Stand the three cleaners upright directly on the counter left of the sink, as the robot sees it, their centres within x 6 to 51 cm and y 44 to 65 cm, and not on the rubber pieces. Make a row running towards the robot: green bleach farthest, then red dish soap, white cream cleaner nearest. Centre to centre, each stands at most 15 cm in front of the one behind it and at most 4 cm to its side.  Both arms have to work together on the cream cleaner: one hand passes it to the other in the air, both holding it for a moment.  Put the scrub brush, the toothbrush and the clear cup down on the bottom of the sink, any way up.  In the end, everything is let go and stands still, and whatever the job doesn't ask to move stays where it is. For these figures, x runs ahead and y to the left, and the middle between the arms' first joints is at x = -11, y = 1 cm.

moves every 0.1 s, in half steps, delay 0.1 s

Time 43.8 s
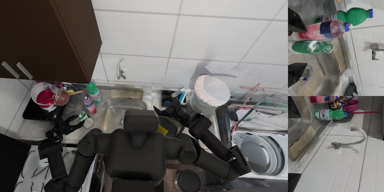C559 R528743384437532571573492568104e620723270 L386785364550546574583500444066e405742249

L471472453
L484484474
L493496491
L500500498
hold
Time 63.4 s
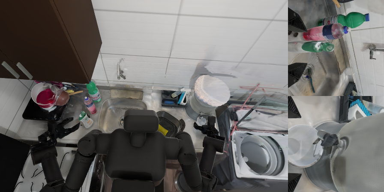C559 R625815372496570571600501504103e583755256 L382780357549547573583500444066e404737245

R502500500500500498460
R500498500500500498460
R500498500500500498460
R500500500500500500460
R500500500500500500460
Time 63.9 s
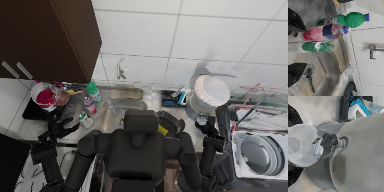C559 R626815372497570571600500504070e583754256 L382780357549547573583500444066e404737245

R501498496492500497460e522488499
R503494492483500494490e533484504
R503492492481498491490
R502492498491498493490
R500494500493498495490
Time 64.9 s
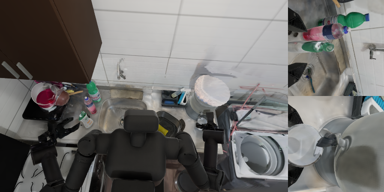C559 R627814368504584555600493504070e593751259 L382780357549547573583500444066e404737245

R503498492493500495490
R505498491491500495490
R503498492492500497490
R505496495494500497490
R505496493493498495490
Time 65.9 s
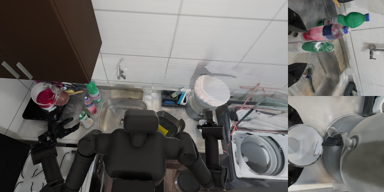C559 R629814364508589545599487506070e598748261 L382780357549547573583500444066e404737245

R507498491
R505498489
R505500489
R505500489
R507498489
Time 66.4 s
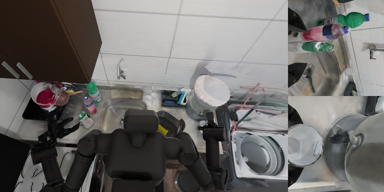C559 R630814361508589545599487506070e597747258 L382780357549547573583500444066e404737245

R505498493
hold
hold
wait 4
R491488491
R483478482
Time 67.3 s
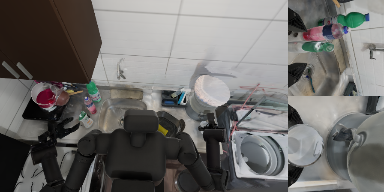C559 R631813360508589545599487506070e597746257 L382780357549547573583500444066e404737245

R471466468
R459458455
R446444475506498503490
R437432499515496506490
R442428530521492509490
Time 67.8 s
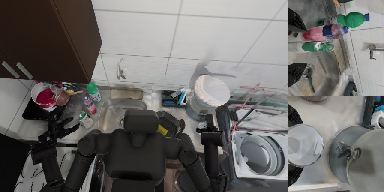C559 R621802354507587549599488507070e592745250 L382780357549547573583500444066e404737245

R446432550525492509490
R450430561527492508490
R446430562528492510490
R450428563528492510490
R448430564528492510490
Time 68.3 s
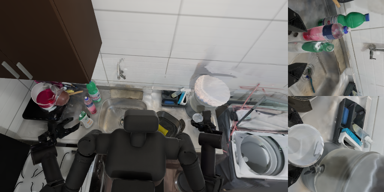C559 R607785366496574567599495513070e586750250 L382780357549547573583500444066e404737245

R448428564527492508490
R444430564528490510490
R451440555525490509490e491516523
R460450546521494507490e495512519
R481474523510498503490
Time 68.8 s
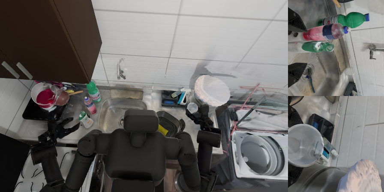C559 R594768381485556581598499519070e582755256 L382780357549547573583500444066e404737245

R491490509
hold
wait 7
R496502503e501502504
R489508510499498504490e499504508
R476518517499496508490e496508515
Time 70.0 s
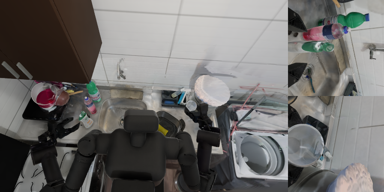C559 R592766384483554583598500520070e581756258 L382780357549547573583500444066e404737245

R463526527500496512490e491512519
R447534538500494516490e487516526
R430540546500490518490e484520532
R414546550499488520490e481522539
R396548555499486522490e480522545
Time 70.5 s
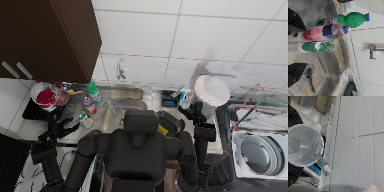C559 R579774392472551581596512526070e579760264 L382780357549547573583500444066e404737245

R377548557499484522490e477522550
R356552556497480523490e475522556
R338550555497478523490e474520560
R323548549495476519490e473518564
R307546537494472517490e469516567
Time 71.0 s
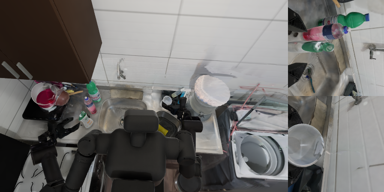C559 R545788406450546574587530540070e573765277 L382780357549547573583500444066e404737245

R295540524496470515490e467512567
R291542509495470511490e467508567
R289542491495468505490e467504569
R293544474494466501490e467500569
R301546461497464496490e467498569
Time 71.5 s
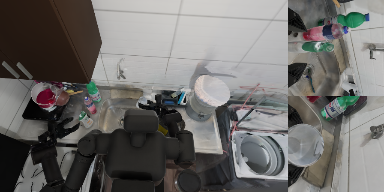C559 R494800409430544556571539558070e565767294 L382780357549547573583500444066e404737245

R319552448499464492490e467494565
R338558436500466488490e468490563
R359564431502468484490e472488558
R383572425503468479490e471486556
R410576430507470477490e473484552
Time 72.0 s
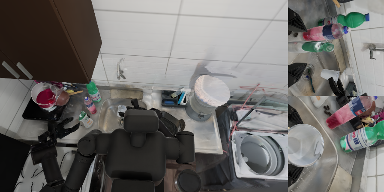C559 R453815395421552534555533577070e558765309 L382780357549547573583500444066e404737245

R432578435509472477490e476484548
R456578442509474477490e478482545
R475578453511476474490e481482541
R493574467513480476490e483484537
R503566477513482478490e486484530
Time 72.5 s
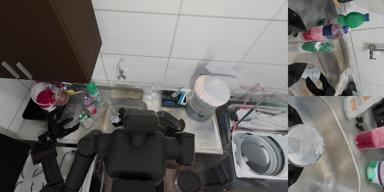C559 R441835380428566522542516589070e552761320 L382780357549547573583500444066e404737245

R514560484511486478490e487486526
R515546492512488482490e489488522
R514536496508490487490e492490517
R512528500507492489490e494492513
R506514501505496495490e495496509
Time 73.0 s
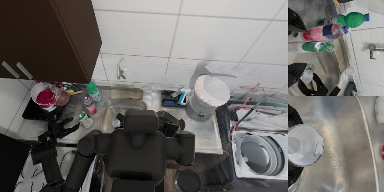C559 R444848377437575520533502594070e550758326 L382780357549547573583500444066e404737245

Re498498502
hold
hold
hold
hold
R502500500500500498520
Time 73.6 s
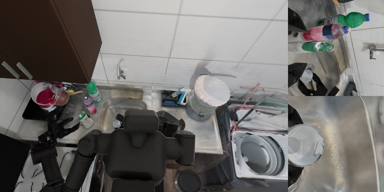C559 R444849377437575521532500595070e549758327 L382780357549547573583500444066e404737245

R502500500500500498520
R500500500500500500517
R498498500500500500508
R504488499
R508476497
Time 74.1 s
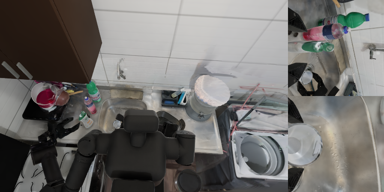C559 R445849377438575521532500595089e550758327 L382780357549547573583500444066e404737245

R512462498500504502500
R516454498500508502500
R511464494500512502500
R505474493500516502500e519504493
R501488492498510502500e510500499
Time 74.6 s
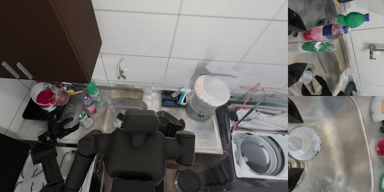C559 R448841377439575526539499592089e557758326 L382780357549547573583500444066e404737245

R499496496
hold
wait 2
R499494504e500500500
R497480519501508504500e499502496
R496460543501520510500e501506490
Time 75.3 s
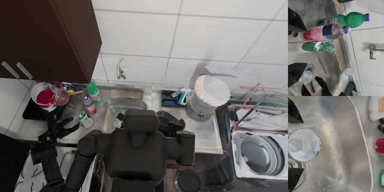C559 R448839377440575528542500591089e558759325 L382780357549547573583500444066e404737245

R501444563502530516500e502510482
R515432583502540518500e502514473
R536424598502548518500e504516469
R566420610503554520500e507516465
R599422618503560520500e508518458
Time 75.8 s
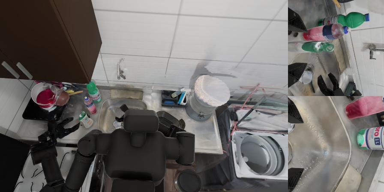C559 R453823397443565550569505572089e559761320 L382780357549547573583500444066e404737245

R639432618500566516500e510518454
R675444609498570512500e510516452
R709456592497574510500e513516448
R734468569497574506500e515514445
R752480540496572503500e514512444
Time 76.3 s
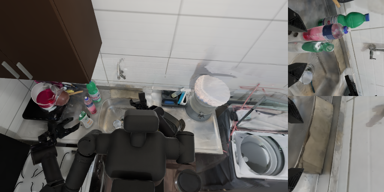C559 R495806425476559577597514519089e562765309 L382780357549547573583500444066e404737245

R760488513494570499500e514510444
R756496483492568497500e515508445
R741496463493562495500e515506447
R719498446493554495500e513504450
R689498436493548493500e512502456
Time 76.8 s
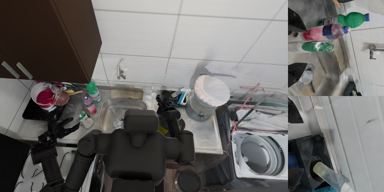C559 R558803424524563574591511461089e565767296 L382780357549547573583500444066e404737245

R655496438495540493500e509500462
R608496449495528497500e506500473
R564498467498516498500e504500483
R528500486500506498500e503500492
R509502495
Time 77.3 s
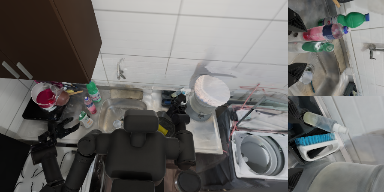C559 R587801412544564563579506438089e567767289 L382780357549547573583500444066e404737245

R504500497
hold
R504502497
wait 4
R505508507e501500508
R516528528e508498525
R531546548e516494544
R538554557e520492554
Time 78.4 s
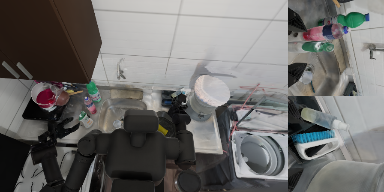C559 R590806415545564563578506438089e568767291 L382780357549547573583500444066e404737245

R539548551e517490550
R529530534e511492537
R512512514e505496520
R501502506
R496500503
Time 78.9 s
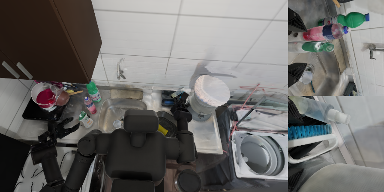C559 R597814424545564562578506438089e571766299 L382780357549547573583500444066e404737245

R496498503
hold
hold
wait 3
R500500500498502500460
R500500500498502500460
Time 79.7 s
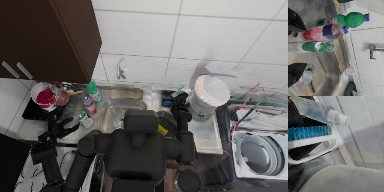C559 R597814424545564562578505438086e572765299 L382780357549547573583500444066e404737245

R498500500500500500460
R500502498500500500460e526492498
R500502498500500500460e532492500
R502502498498500498460
R500490498
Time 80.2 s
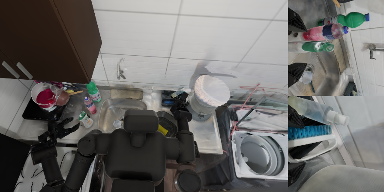C559 R597813424545564562578505438069e574765299 L382780357549547573583500444066e404737245

R500478498
R488464484e528494484
R476456469e530494470
R457452451
R445448439502496500490
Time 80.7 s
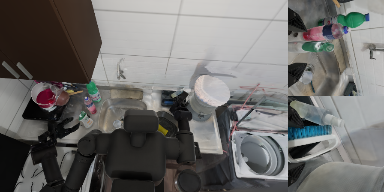C559 R594806419546564561577505437069e577764296 L382780357549547573583500444066e404737245

R434444445505488493490
R429444451506482487490
R426446462508478483490
R425450468510476483490
R434460473508476485490e539482474
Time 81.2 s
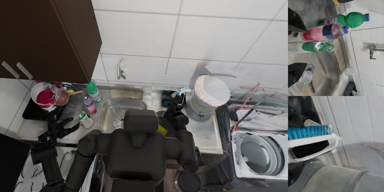C559 R579791409545555571585499447069e579764285 L382780357549547573583500444066e404737245

R442470476506480487490e538482483
R466484485503488494490
R481500491
R491504495
R491504495
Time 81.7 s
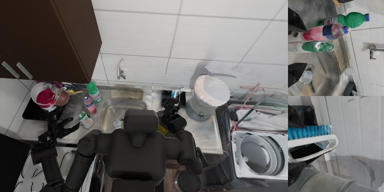C559 R571785405541548578590494456069e583762281 L382780357549547573583500444066e404737245

R493504495
R496502499
hold
hold
hold
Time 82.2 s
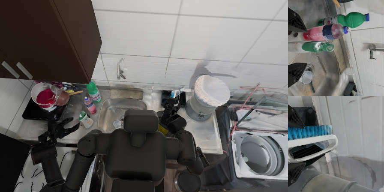C559 R570785405540549578590495457069e584762281 L382780357549547573583500444066e404737245

hold
R490506503500498500490e499502504
R460520516499490504490e494504515
R415538530495478511490e488508530
R370552540492468515490e480510547
R332564541490458516490e476510562
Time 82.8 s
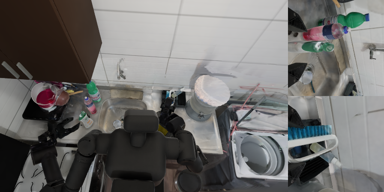C559 R558791409529552580594498467069e583762286 L382780357549547573583500444066e404737245

R299570538490448516490e472508575
R277572523488442516490e469504585
R269574506486438512490e464498594
R274576485485434508490e463490600
R291580466484434502490e464480602
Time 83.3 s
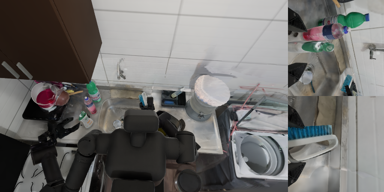C559 R504811413481563575598511516069e575763305 L382780357549547573583500444066e404737245

R326584451485434496490e464472602
R370586447486438490490e465464598
R421592454488444484490e466456593
R467590468489448479490e468450589
R511582488491456475490e471448581
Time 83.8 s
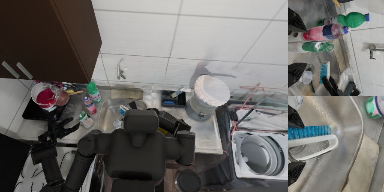C559 R469835400450575544576513564068e567755328 L382780357549547573583500444066e404737245

R544570510492466473490e473446570
R564554526494472473490e476448560
R576538538496478474490e481452549
R572524541499486478490e485460538
R558512536500490484490e490470528
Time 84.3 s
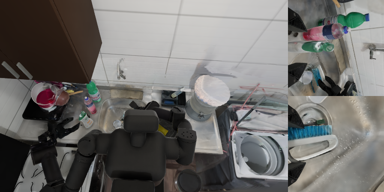C559 R481850402459587525558504581068e561744343 L382780357549547573583500444066e404737245

R534504524501494490490e492482517
R512498513e495492507
R503498504
R503500504
R501500504
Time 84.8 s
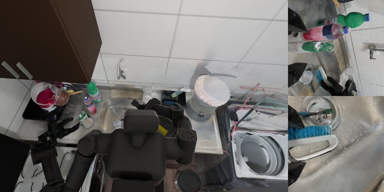C559 R487851406463590524555501583068e560740347 L382780357549547573583500444066e404737245

R503500504
R503500504
R503500504
R503500504
R503500504
R503498504500500500519
R503498504500500500519
R501498504500500500516
R498498498500500500507
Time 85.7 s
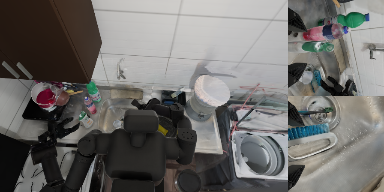C559 R488851407463590524556500583082e560739347 L382780357549547573583500444066e404737245

R496482501
R493464505
R492436517
R489418522
R486400530
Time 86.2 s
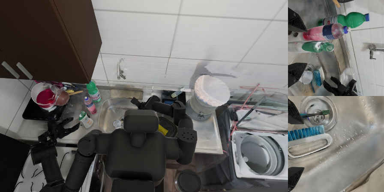C559 R487843408464590524556501583086e563736349 L382780357549547573583500444066e404737245

R484390532
R486400530
R487414524504498499500
R493454511
R497484505
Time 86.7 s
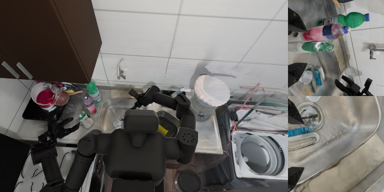C559 R484820414464590525555499583086e566726355 L382780357549547573583500444066e404737245

hold
R501502496
R499502496
R499502496
hold
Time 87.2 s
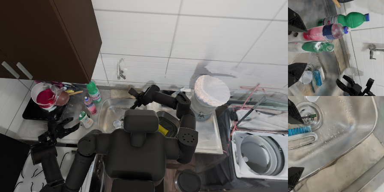C559 R483819414464590525555499583086e566725355 L382780357549547573583500444066e404737245

hold
hold
hold
hold
hold
